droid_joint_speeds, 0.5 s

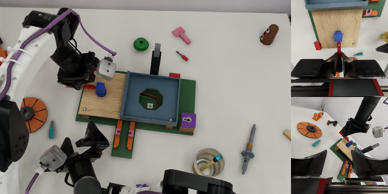R joints 78 130 68 65 55 -38, 254 166 103, 92 39 1, 31 -75 58, 89. L joints -14 123 113 -78 22 84, 403 173 103, -6 -37 -93, -99 14 1, 18. Camera -12 22 863, 44 -4 -90, -1 -100 4

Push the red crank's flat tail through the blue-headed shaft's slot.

[0.00, 0.00, 0.00, 0.00, 0.00, 0.00, 0.00, 0.00, 0.00, 0.00, 0.00, 0.00, 0.00, 1.00]
